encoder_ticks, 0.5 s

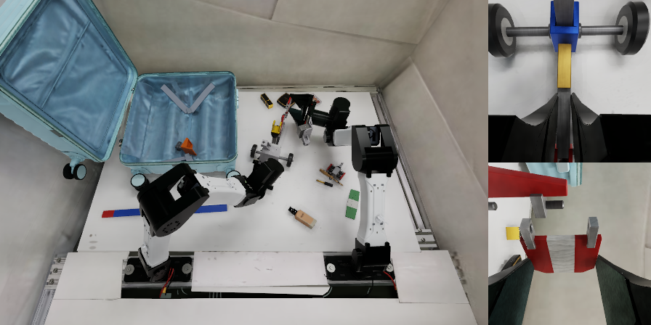R joints 2 143 88 54 -68 -89, 586 -145 102, 35 94 -1, 3 0 100, 69. L joints -56 112 58 15 -30 -22, 324 -37 28, 79 -27 -55, -33 -94 -1, 14. Camera -115 39 850, 51 0 -86, -1 -100 -1
2069,3674,3048,2665,1277,1031,69,1408,3318,2707,2217,1708,1801,14

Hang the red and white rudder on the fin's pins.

2071,3684,3044,2686,1269,1034,28,1408,3318,2707,2217,1708,1801,0
